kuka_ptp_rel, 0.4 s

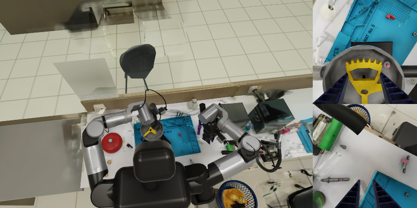R joints -58 -90 53 -106 -93 101 93, 250 -409 171, -37 -21 -91, -50 87 0, 24. L joints -113 39 -87 -89 103 67 71, 392 -52 224, 14 -22 -96, -84 -54 0, 57. Camera -83 -35 1323, 50 -3 -86, -11 -99 -2

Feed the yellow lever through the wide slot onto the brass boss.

R: GRIP(24.6)
L: PTP_REL {A1 0.42, A2 2.71, A3 -0.45, A4 -4.21, A5 -0.88, A6 -0.93, A7 -1.47}
L: GRIP(15.7)
